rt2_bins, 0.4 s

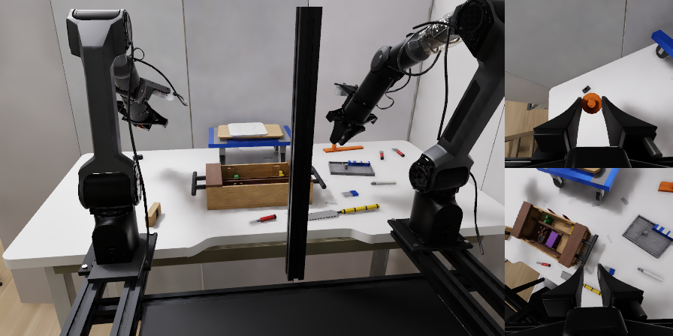R 257 -191 158, 29 35 -89, 46 -87 -20, 22. L 482 329 148, 74 5 -67, -22 -92 -32, 32. Camera -617 126 475, 91 -10 -40, -11 -99 0

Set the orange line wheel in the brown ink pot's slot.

0 132 141 133 137 128 136 198 114 98 147 145 116 94 255
